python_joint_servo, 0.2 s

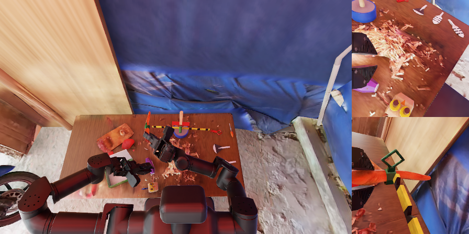R joints -41 -11 65 -105 -99 -6 -59, 478 196 197, 62 55 -55, 0 -71 -71, 29. L joints 3 108 -23 -137 0 -12 -25, 275 175 153, 18 -58 -79, -60 57 -56, 19. Camera 64 8 1268, 45 1 -90, -1 -100 -1
right.servo_j([-0.714, -0.193, 1.135, -1.828, -1.721, -0.103, -1.037])
right.gripper.move(0.029)
left.servo_j([0.055, 1.892, -0.394, -2.392, 0.001, -0.218, -0.435])
left.gripper.move(0.019)

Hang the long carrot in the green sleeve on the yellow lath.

right.servo_j([-0.707, -0.209, 1.135, -1.848, -1.729, -0.114, -1.050])
right.gripper.move(0.000)
left.gripper.move(0.021)
